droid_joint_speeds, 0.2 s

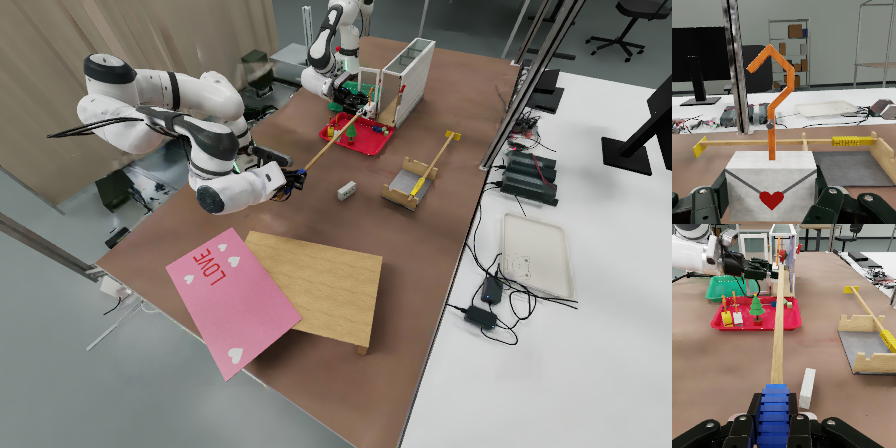R joints -119 67 87 -124 -10 103 -102, 416 -651 247, 5 87 -49, 100 -4 3, 24. L joints -53 47 -28 -95 112 97 -133, 427 -124 200, 98 -6 -16, -6 -100 -3, 65. Camera 846 -1158 864, -30 51 -81, 87 48 -2

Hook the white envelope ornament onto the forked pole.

[0.00, 0.00, 0.03, -0.06, 0.01, 0.05, 0.03, 1.00, -0.03, 0.08, 0.05, 0.09, 0.05, -0.02, -0.01, 0.72]
